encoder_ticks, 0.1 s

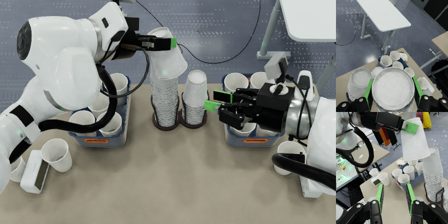R joints 26 -38 0 -139 79 143 -66, 428 -102 453, 44 86 -26, 79 -51 -33, 44. L joints -38 -6 8 -104 -41 149 24, 592 14 479, 52 -69 -51, -56 -72 40, 68. Camera 0 -4 1058, 55 1 -83, 0 -100 -2
2349,1620,2045,461,2948,3679,1295,44,1618,1982,2142,863,1584,3742,2316,68

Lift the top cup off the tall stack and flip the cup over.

2349,1620,2045,461,2948,3679,1295,44,1616,1949,2141,812,1503,3733,2222,68
